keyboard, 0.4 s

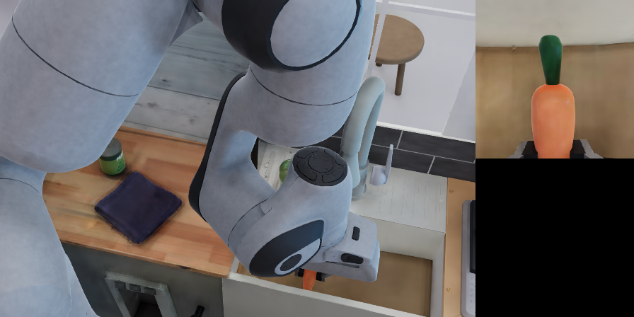R 117 850 469, 5 100 2, 97 -5 -26, 20. Camera 949, 0 77 64, 100 0 0

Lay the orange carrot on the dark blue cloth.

> a13 r50 w4 i1 x5
